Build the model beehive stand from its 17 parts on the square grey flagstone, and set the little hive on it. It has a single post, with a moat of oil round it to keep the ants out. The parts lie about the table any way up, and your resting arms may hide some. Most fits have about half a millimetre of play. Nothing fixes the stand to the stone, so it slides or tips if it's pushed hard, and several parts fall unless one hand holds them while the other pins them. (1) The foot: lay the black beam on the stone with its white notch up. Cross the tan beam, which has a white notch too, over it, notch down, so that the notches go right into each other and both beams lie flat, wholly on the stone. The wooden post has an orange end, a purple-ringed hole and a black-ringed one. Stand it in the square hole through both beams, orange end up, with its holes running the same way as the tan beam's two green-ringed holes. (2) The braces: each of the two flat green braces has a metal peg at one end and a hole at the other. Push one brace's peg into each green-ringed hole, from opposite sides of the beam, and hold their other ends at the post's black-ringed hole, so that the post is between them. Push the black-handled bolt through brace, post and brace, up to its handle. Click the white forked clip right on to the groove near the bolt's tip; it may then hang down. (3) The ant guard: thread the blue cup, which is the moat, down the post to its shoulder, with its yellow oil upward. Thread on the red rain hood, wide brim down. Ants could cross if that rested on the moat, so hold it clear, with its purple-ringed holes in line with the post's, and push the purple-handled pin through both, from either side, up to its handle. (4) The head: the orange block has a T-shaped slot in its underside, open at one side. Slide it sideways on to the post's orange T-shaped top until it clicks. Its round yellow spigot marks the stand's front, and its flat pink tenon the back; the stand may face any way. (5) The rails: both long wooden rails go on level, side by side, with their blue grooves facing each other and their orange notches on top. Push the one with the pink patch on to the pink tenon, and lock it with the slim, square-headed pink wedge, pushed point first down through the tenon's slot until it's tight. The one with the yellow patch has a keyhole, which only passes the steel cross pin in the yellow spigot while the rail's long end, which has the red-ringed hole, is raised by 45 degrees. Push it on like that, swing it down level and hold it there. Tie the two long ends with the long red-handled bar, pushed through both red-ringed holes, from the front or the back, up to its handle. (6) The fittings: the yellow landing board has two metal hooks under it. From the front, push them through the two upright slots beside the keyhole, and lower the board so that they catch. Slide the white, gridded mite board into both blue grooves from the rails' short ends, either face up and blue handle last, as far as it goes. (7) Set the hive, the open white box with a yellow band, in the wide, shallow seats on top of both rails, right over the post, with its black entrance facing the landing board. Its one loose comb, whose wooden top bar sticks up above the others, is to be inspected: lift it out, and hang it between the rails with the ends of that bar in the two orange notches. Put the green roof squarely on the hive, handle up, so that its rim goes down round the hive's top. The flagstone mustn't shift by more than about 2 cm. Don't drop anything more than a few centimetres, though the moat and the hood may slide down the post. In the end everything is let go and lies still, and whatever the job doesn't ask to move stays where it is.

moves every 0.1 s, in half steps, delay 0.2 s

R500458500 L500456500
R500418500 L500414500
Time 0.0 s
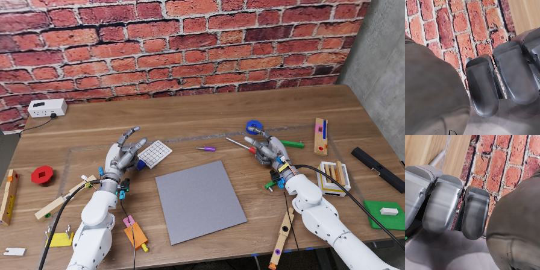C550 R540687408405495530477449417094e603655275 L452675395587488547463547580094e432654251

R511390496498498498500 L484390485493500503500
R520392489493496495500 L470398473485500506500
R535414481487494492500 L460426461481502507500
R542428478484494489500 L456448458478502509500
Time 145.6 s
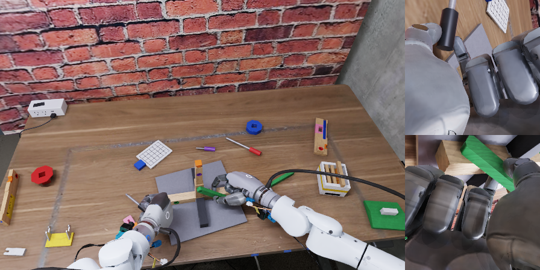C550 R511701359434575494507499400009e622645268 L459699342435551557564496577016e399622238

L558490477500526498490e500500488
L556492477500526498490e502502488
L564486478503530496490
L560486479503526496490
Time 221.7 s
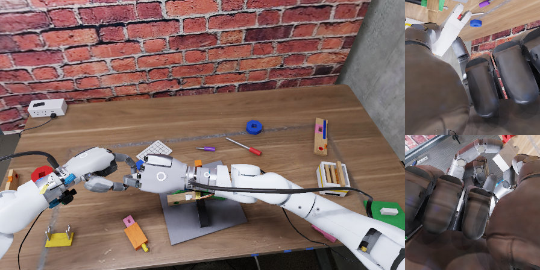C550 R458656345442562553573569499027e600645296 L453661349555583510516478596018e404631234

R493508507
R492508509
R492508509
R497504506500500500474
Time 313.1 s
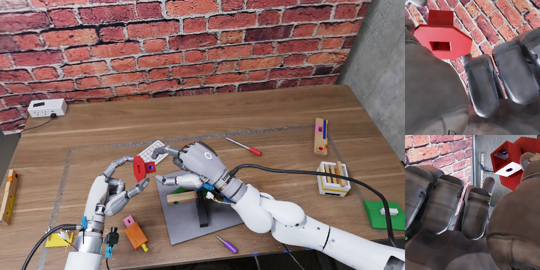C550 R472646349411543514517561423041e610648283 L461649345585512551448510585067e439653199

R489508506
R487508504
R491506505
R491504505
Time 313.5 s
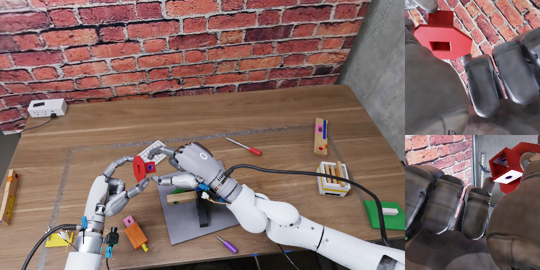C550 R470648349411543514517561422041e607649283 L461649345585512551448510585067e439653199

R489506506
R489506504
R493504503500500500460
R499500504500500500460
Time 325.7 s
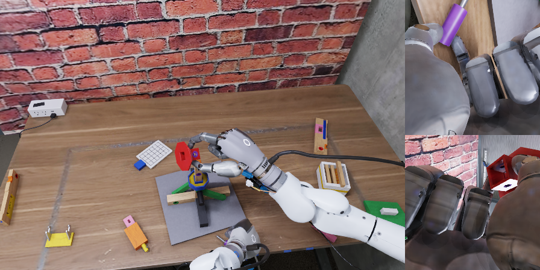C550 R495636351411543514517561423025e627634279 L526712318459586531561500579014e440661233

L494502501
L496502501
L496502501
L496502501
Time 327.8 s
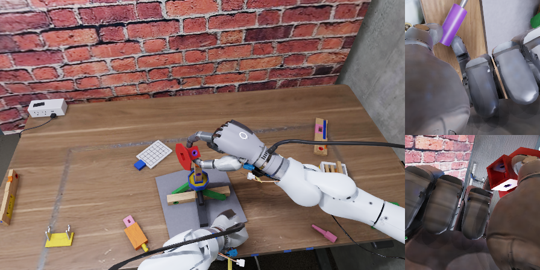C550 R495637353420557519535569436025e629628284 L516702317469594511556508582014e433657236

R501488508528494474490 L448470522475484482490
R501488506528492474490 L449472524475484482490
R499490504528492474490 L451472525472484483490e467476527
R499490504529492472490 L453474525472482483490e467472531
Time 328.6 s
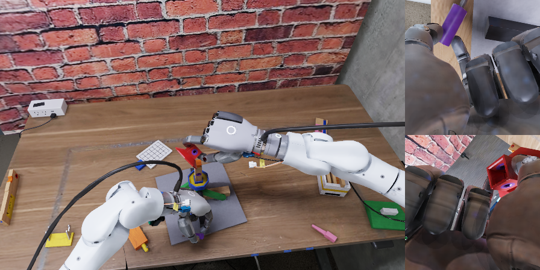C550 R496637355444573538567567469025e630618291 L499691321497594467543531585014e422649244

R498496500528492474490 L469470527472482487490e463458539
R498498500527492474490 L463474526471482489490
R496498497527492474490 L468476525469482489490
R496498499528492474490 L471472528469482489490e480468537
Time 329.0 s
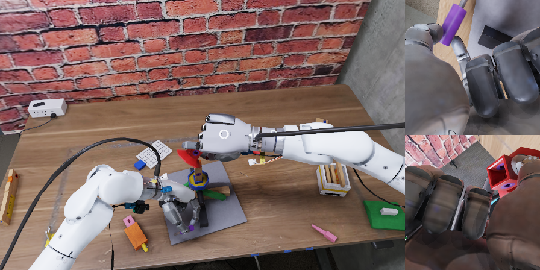C550 R497637356456575550581557485025e630614295 L492686324512584448537545581014e417644250

R494500499528490474490 L476468533471480489490e475460541
R496504501527490474490 L470470534470480495490
R497504504527492474490 L475470532470480495490
R497508506529492472490 L482464538470478495490e487464541
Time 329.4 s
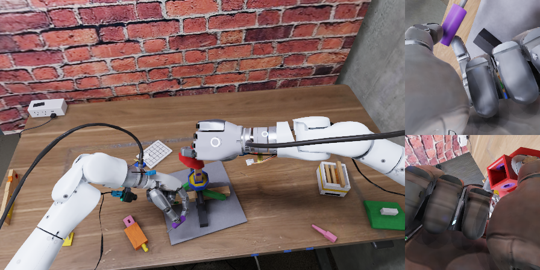C550 R497639357468571562591542499025e628612299 L486680329526569432530561574014e414638257

R495508503529490472490 L485462540472476498490e483456542
R495512505527490474490 L480462545475474504490
R496514510527492474490 L486458548477474504490
R498522514527492474490 L493452554481472505490e489454541
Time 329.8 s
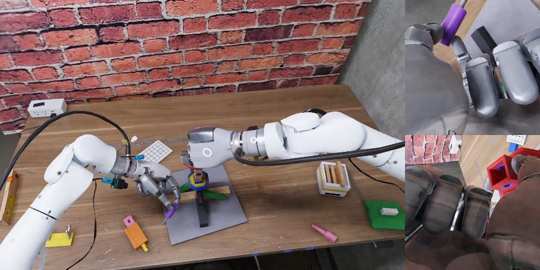C550 R498641358478563574597522511025e624610305 L481674336540553425520575563014e412632264

R497524516524492476490 L501448559487470508490e485446540
R499518508515494484490 L496468540494480509490
R498518502505496495490 L504464539501482506490
R498520502 L507464544503478507490
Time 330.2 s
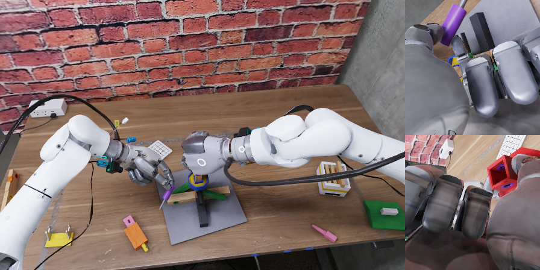C550 R498646362484552584598503517025e619610309 L479666346553545428505583555014e410625271

R498524498 L509462546505480507490e491464521
R500516498 L512468540507486505490e491464519
R500506500 L507482534507490505490
L510486528506492503490
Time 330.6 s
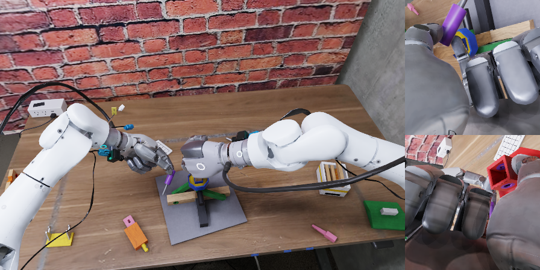C550 R498649362483551584598501519025e619611309 L479660354562547437493583556014e409620274

L513488522504494501490
L511488518506496501490
L510490516506496501490
L510490516e499490506
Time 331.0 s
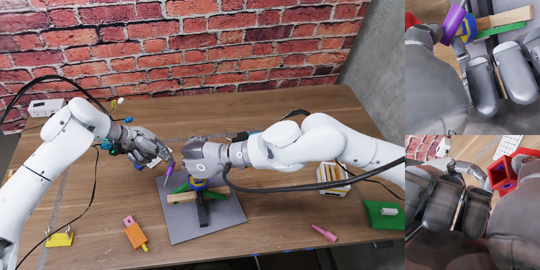C550 R498650362484551584598501519025e619611309 L480658359564550442488581557014e409618276

L510492514504496501490e499490508
L506494515504496503490
L504494511
L507494505
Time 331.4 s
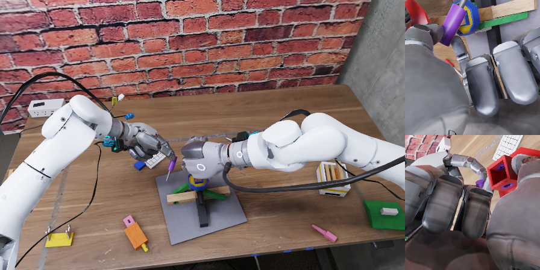C550 R498650362484552584598501519025e619611309 L480657362566552446485580559014e409617277

L506498501
L506500499
L506500499
L506500499
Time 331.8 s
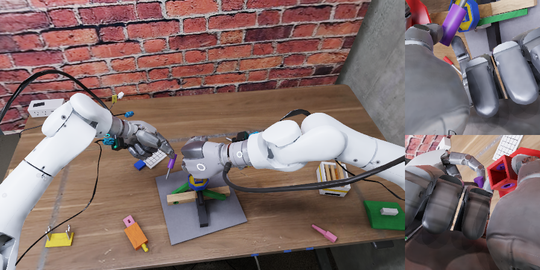C550 R498650362484552584598501518025e619611309 L480656363566553447485579559013e409617277

L506500499
L506500501
L504500501
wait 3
R500500500500502498490
R502500500
R502506500
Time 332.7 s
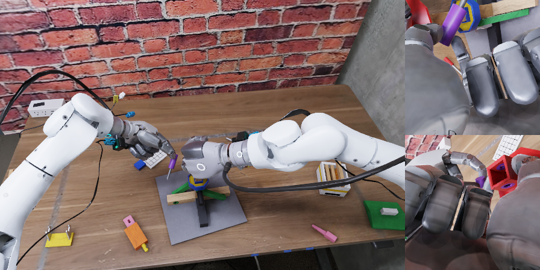C550 R498650362484552584598501518025e619611309 L481656363566553446485579559013e410617277

R502512500
R502514498
R502514498
R502512498
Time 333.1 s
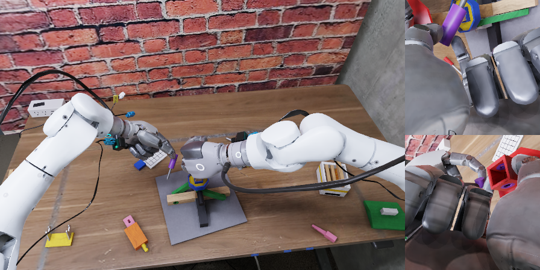C550 R498650362485551585598500518025e619612309 L481656363566553446485579559013e410617277

R502512498
R502514498
R504516499
R504516499
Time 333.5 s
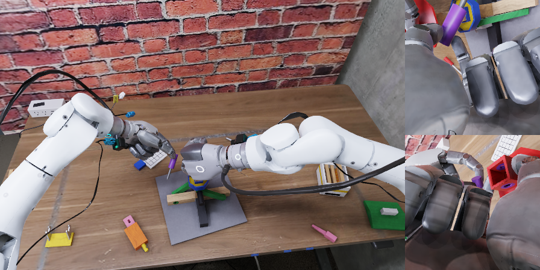C550 R498652362484551585598500518025e619612309 L481656363566553446485579559013e410617277

R504516499
R502514498
R504514499
R504514501
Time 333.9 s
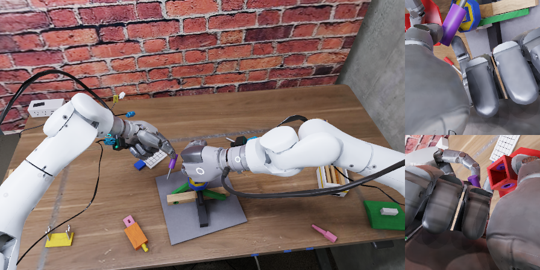C550 R498654362484551584598500518025e619613308 L481656363566553446485579559013e410617277

R504518501
R504520499
R502520498
R502518498
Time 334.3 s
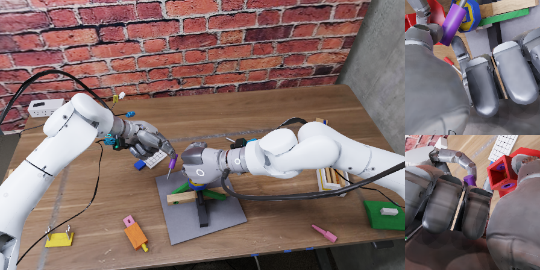C550 R498656362484551585598500518025e619614308 L481656363566553446485579559013e410617277

R502518498
R502518498
R502518498
R502518498
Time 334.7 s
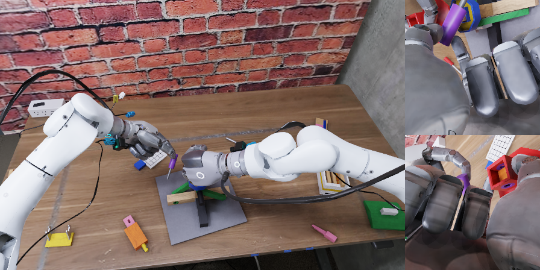C550 R498659362485551585598500518025e619615307 L481656363566553446485579559013e410617277

R502518498
R502518498
R502518498
R502518498
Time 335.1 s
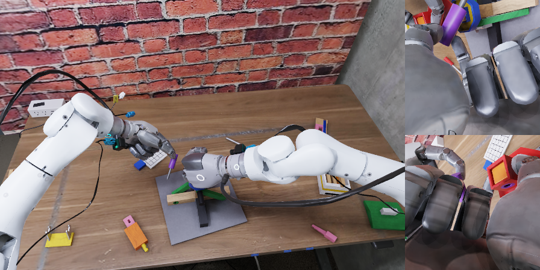C550 R498661362485551585598500518025e619616306 L481656363566553446485579559013e410617277

R502518498
R502518498
R502518498
R502516498
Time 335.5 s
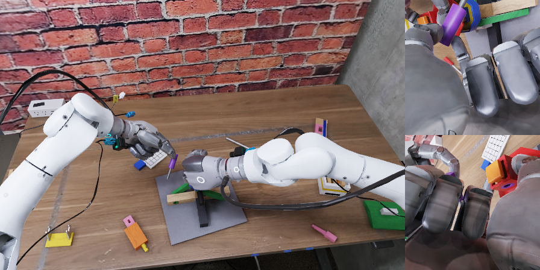C550 R498664362485551585598500518025e619617306 L481656363566553446485579559013e410617277

R502518498
R502520498
R503520496
R503518496
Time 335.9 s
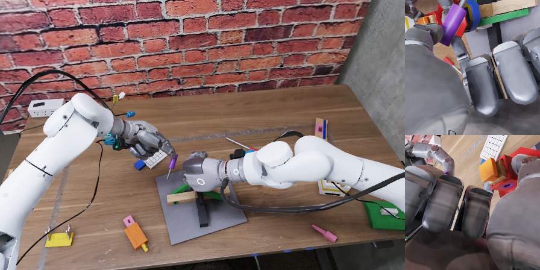C550 R498666363484551585598500518025e619618305 L481656363566553446485579559013e410617277

R502518498
R502516498
R502516498
R500510498
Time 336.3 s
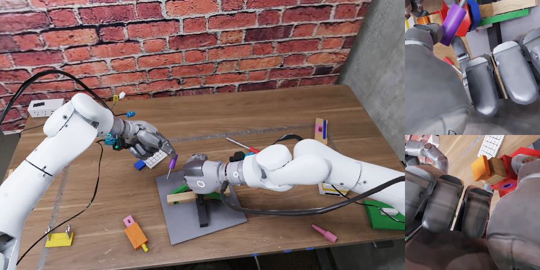C550 R498669362484551585598500518025e619619304 L481656363566553446485579559013e410617277

R502508498
R502504498
R502504498
R502504498
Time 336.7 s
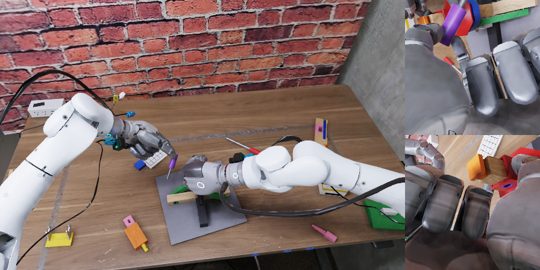C550 R498670362484551584598500518025e619620304 L481656363566553446485579559013e410617278

R502504498
R502504498
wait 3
L488516522493492495490
L477532545485486492490
L475536545483486491490
L487532544479482491490
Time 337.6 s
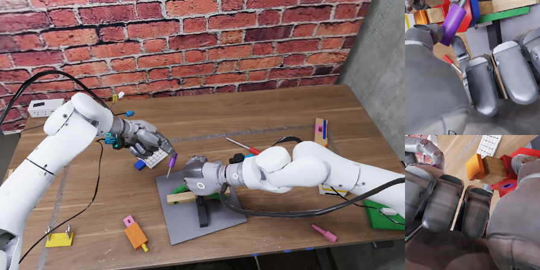C550 R498670362485552584598500518025e619620304 L480658366568550447485581557013e411617279

L496530550475478490490
L508528548471476489490
L517524545471476489490
L526520539471478491490
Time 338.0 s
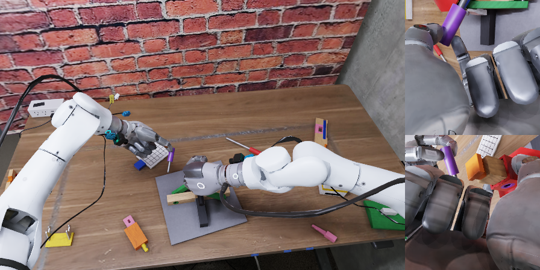C550 R498670362485552584598500518025e619620304 L478665376578538450484589542013e418617287

L533518534470478495490
L540516529470476497490
L541514523472478498490
L528508515482486499490
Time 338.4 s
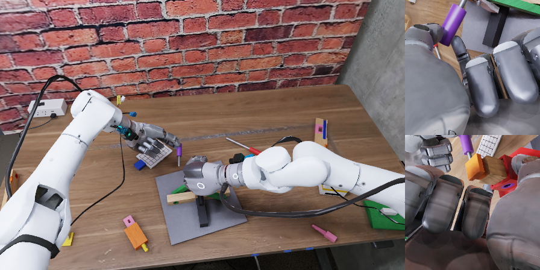C550 R498670362485552584598500518025e619620304 L483669383587524457483596520013e429615297

L523506508486490500490
L521506505488490500490
L524506502488490500490
L520504501490492500490e516484511
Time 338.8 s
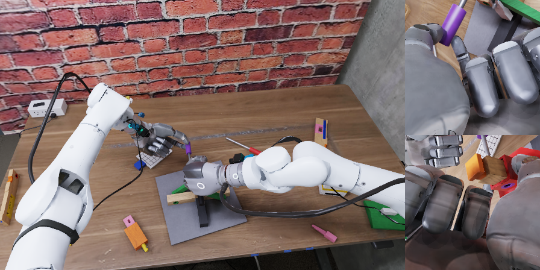C550 R498670362485552584598500518025e619620304 L489671386591519463482598506013e438611302

L512502502494494501490e507486507
L501502496
L502502488
L503500484
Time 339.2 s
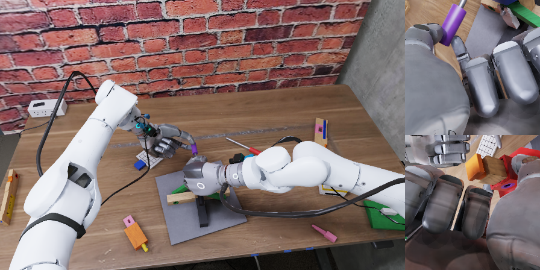C550 R498670362485552584598500518025e619620304 L493672386593517466482598500013e441610304

L501502484
L500502488
L499500494
hold
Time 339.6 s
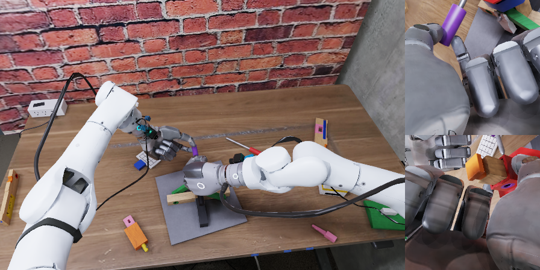C550 R498670362485552584598500518025e619620304 L494672383592518466481598500013e439612303

hold
hold
L498498498496500497490
L498498498494502497490
L499502494
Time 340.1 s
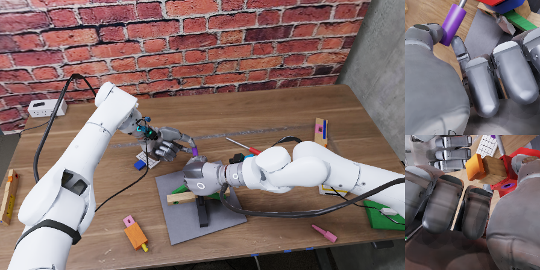C550 R498670362485552584598500518025e619620304 L494672383593517466482598500013e438612302

L502502488
L502502488
L502502490
L501500492
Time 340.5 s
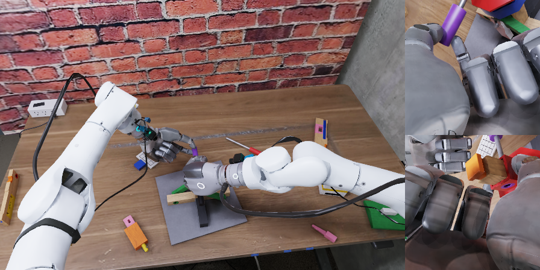C550 R498670362485552584598500518025e619620304 L494672381592516465482598498013e438612302

L501500492e488494498
L501502492e488492498
L502502490
L504500490
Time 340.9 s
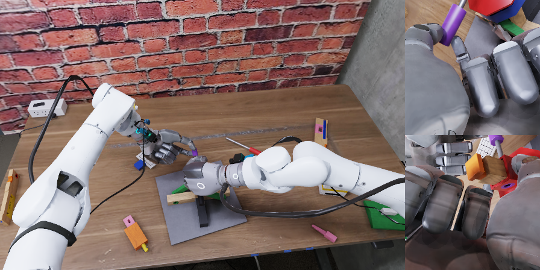C550 R498670362485552584598500518025e619620304 L494672380593515466483598497013e436612301

L506502489
L507502485
L507502483
L507502485
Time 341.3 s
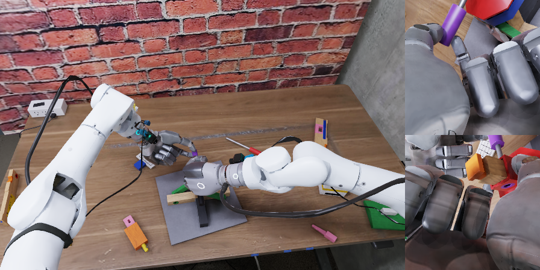C550 R498670362485552584598500518025e619620304 L494672379592516466482598498013e434613300

L507502485e488496496
L507502483e485496493
L505502485
L504500486
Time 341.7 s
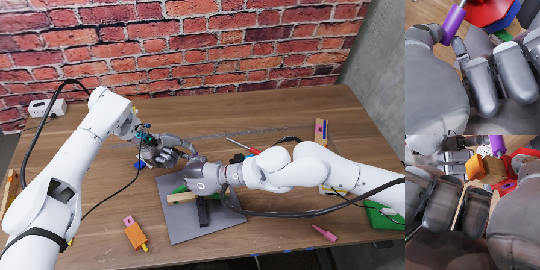C550 R498670362485552584598500518025e619620304 L495672376593516466483598498013e432614299

L503500484
L502502486
L504502490
L503502494
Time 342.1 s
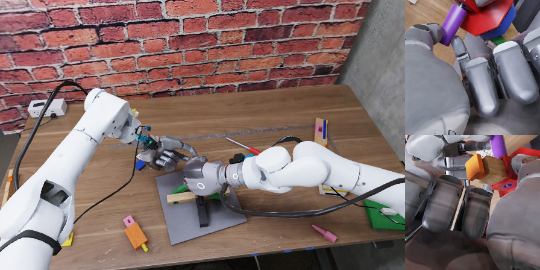C550 R498670362485552584598500518025e619620304 L495672374593516466482598498013e429614297

L501500494
L503500496
hold
hold
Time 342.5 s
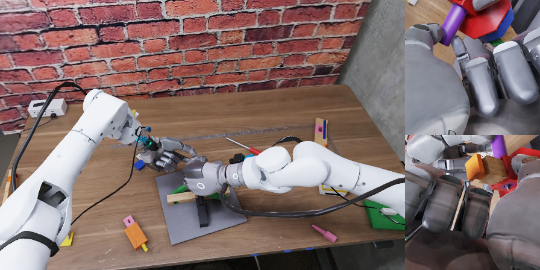C550 R498670362485552584598500518025e619620304 L496672373593516465482598498013e428614297

R500500500500500500519 L502502498498502500519
R500500500500500500519 L502502498498502500519
R500500500500500500516 L500502498500500500515
hold
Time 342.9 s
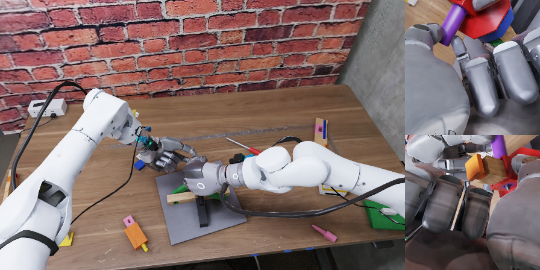C550 R498670362485552584598500518031e619620304 L496672373592516465482598497019e428613297

hold
hold
hold
R502492486 L485498506
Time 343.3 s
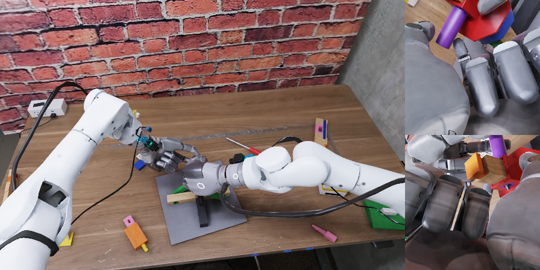C550 R498670362485552584598500518039e619620304 L496672373592516465482598498028e428613297

R504486476 L474494510
R504482472 L467496515
R503488484 L478498509
R502490488 L483500507e493472507
R504492486 L485498506e493468507
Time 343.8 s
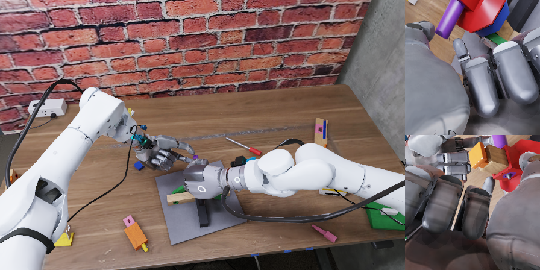C550 R499668358485552584598500518039e621619303 L492671374592515465483598498028e427611297

R504490486 L474502510
R502490486 L476500508
R502490486 L483498507
R502490486 L483498507
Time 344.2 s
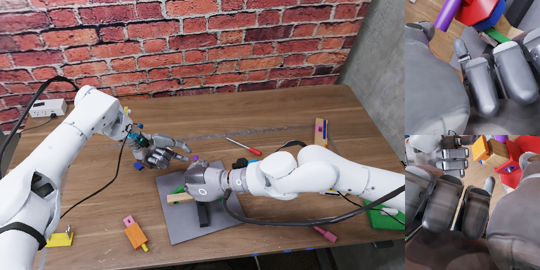C550 R499667356485552584598500518039e622618303 L489671375592515465483598498028e426607298

R502494490 L487500506
R501496496 L493500505e499482504
Le499484504
L491502503
